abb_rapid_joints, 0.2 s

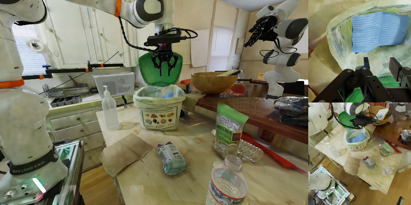R joints 46 4 -46 -99 9 105 -54, 596 41 318, 7 9 -99, -78 62 0, 36. Camera 283 -509 381, 38 86 -34, 91 -41 -4
MoveAbsJ [46.3,4.1,-46.1,-98.7,8.6,105.4,-53.6], vmax, fine, tool0;
g_MoveTo 35.9;

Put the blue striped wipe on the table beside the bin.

MoveAbsJ [44.1,8.7,-46.5,-99.4,10.6,108.3,-56.1], vmax, fine, tool0;
g_MoveTo 36.4;
